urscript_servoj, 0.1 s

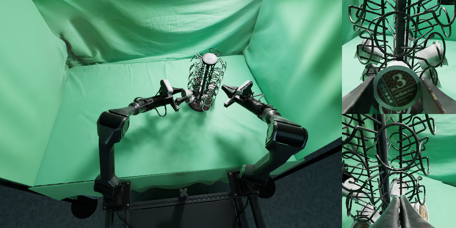R joints -21 94 -39 -70 -65 37, 392 -243 206, 77 62 -15, 62 -78 -1, 0. L joints -23 123 -73 64 -53 -38, 422 -50 133, 33 -93 -16, -94 -34 2, 49. Camera -163 46 991, 48 -3 -87, -8 -100 -1
servoj([-0.3732, 1.6426, -0.6841, -1.2295, -1.1374, 0.6427]) # right
rq_move(255) # right
servoj([-0.4024, 2.1445, -1.2698, 1.1094, -0.9294, -0.6626]) # left
rq_move(131) # left

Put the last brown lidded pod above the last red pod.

servoj([-0.4130, 2.1463, -1.2736, 1.0984, -0.9148, -0.6539]) # left
rq_move(144) # left
